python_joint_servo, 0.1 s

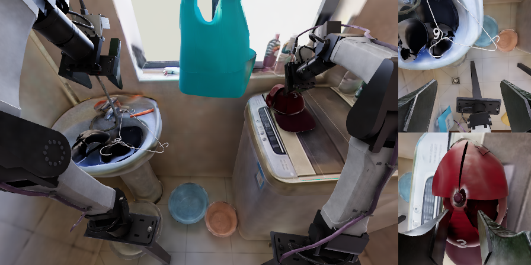R joints -2 116 109 -45 -12 -13, 509 -266 653, 62 17 -77, 26 -97 -1, 39. L joints 15 83 111 -85 6 11, 273 330 801, 54 4 -84, 4 -100 -2, 87. Camera -107 5 1034, 68 11 -73, 13 -99 -3
right.servo_j([-0.039, 2.016, 1.899, -0.779, -0.201, -0.234])
right.gripper.move(0.039)
left.servo_j([0.264, 1.453, 1.937, -1.488, 0.107, 0.192])
left.gripper.move(0.087)

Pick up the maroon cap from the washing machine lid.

right.servo_j([-0.033, 2.020, 1.865, -0.741, -0.191, -0.235])
right.gripper.move(0.000)
